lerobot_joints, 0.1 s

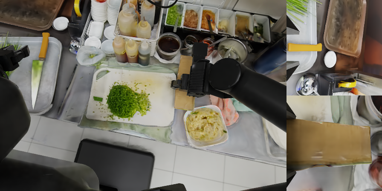R joints 77 -112 -47 -110 -131 31 -40, 387 -318 66, 20 1 -98, 4 -100 0, 85. L joints 16 6 22 -153 33 85 18, 379 321 159, 78 13 -61, 17 -99 1, 47. Camera 111 -201 753, 29 6 -95, 20 -98 0
{"right_j1.pos": 76.6, "right_j2.pos": -112.0, "right_j3.pos": -46.5, "right_j4.pos": -110.5, "right_j5.pos": -131.1, "right_j6.pos": 31.0, "right_j7.pos": -39.8, "right_grip.pos": 79, "left_j1.pos": 16.4, "left_j2.pos": 5.6, "left_j3.pos": 22.2, "left_j4.pos": -153.5, "left_j5.pos": 33.0, "left_j6.pos": 84.9, "left_j7.pos": 18.1, "left_grip.pos": 45}

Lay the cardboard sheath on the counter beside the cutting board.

{"right_j1.pos": 80.3, "right_j2.pos": -117.0, "right_j3.pos": -47.1, "right_j4.pos": -105.5, "right_j5.pos": -133.4, "right_j6.pos": 26.4, "right_j7.pos": -39.3, "right_grip.pos": 41, "left_j1.pos": 16.4, "left_j2.pos": 5.6, "left_j3.pos": 22.2, "left_j4.pos": -153.5, "left_j5.pos": 33.0, "left_j6.pos": 84.9, "left_j7.pos": 18.1, "left_grip.pos": 45}
